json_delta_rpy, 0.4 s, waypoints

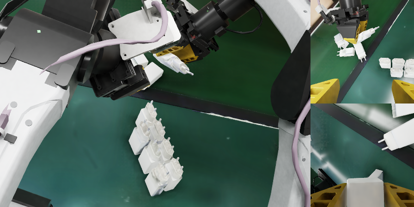R 374 11 133, -23 54 -81, 30 -75 -58, 36. L 229 100 260, 60 -51 -61, -78 -55 -30, 55. Camera -173 159 704, 58 -18 -79, 6 -96 27

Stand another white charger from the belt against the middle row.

{"right": {"position": {"x": -31.0, "y": 19.9, "z": 13.8}, "rotation": {"roll": -3.5, "pitch": 15.3, "yaw": -18.4}, "grip": 0.00}, "left": {"position": {"x": -0.6, "y": -0.2, "z": 0.1}, "rotation": {"roll": 0.0, "pitch": 0.0, "yaw": -0.1}, "grip": 0.60}}
